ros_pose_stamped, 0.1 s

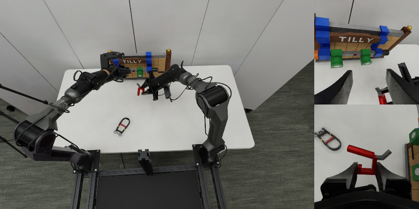R 333 0 166, 5 73 -68, 97 12 20, 32. L 376 95 293, 70 -41 -58, -23 -91 36, 49. Camera -171 -48 936, 47 -2 -88, -5 -100 0
right_pose: {position: {x: 0.3330, y: 0.0004, z: 0.1663}, orientation: {x: -0.576, y: -0.713, z: -0.326, w: 0.231}}
right_gripper: {position: 0.0321}
left_pose: {position: {x: 0.3763, y: 0.0946, z: 0.2925}, orientation: {x: 0.889, y: -0.031, z: 0.403, w: 0.214}}
left_gripper: {position: 0.0492}

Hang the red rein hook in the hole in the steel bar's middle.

right_pose: {position: {x: 0.3691, y: 0.0249, z: 0.2061}, orientation: {x: -0.657, y: -0.568, z: -0.374, w: 0.326}}
right_gripper: {position: 0.0000}
left_pose: {position: {x: 0.3753, y: 0.0944, z: 0.2936}, orientation: {x: 0.889, y: -0.029, z: 0.402, w: 0.217}}
left_gripper: {position: 0.0501}
